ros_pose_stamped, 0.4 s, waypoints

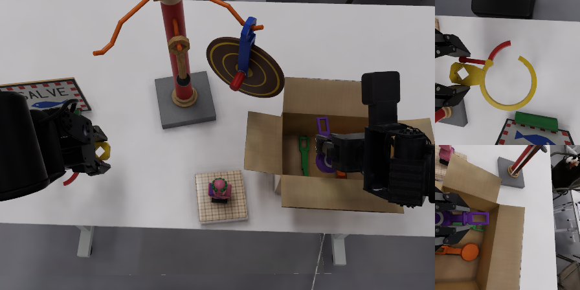R 469 -140 160, 51 31 -80, 26 -94 -20, 24. L 429 285 115, 23 -17 -96, 95 24 19, 47. Camera 137 33 861, 40 4 -91, 9 -100 0
right_pose: {position: {x: 0.4689, y: -0.1404, z: 0.1596}, orientation: {x: -0.945, y: -0.099, z: -0.282, w: 0.133}}
right_gripper: {position: 0.0237}
left_pose: {position: {x: 0.4295, y: 0.2846, z: 0.1147}, orientation: {x: 0.615, y: 0.775, z: 0.008, w: 0.145}}
left_gripper: {position: 0.0475}

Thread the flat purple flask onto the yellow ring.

right_pose: {position: {x: 0.4598, y: -0.1331, z: 0.1658}, orientation: {x: -0.921, y: -0.134, z: -0.322, w: 0.177}}
right_gripper: {position: 0.0000}
left_pose: {position: {x: 0.4339, y: 0.2371, z: 0.1475}, orientation: {x: 0.570, y: 0.799, z: -0.004, w: 0.190}}
left_gripper: {position: 0.0028}
